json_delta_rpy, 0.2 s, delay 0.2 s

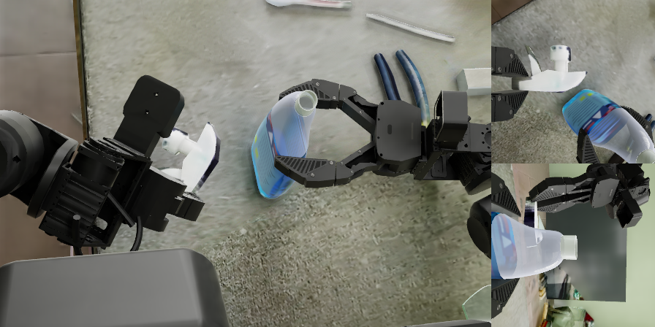R 377 -240 124, 20 97 -15, 98 -21 0, 79. L 302 -111 108, 21 -38 -90, -61 -77 18, 18. Camera -4 -4 1056, 34 -19 -92, -13 -98 15

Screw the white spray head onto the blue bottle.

{"right": {"position": {"x": 0.7, "y": -0.1, "z": -0.5}, "rotation": {"roll": 0.1, "pitch": -0.1, "yaw": -2.4}, "grip": 0.35}, "left": {"position": {"x": 0.2, "y": -4.4, "z": 11.0}, "rotation": {"roll": -2.2, "pitch": 0.4, "yaw": 0.9}, "grip": 0.00}}
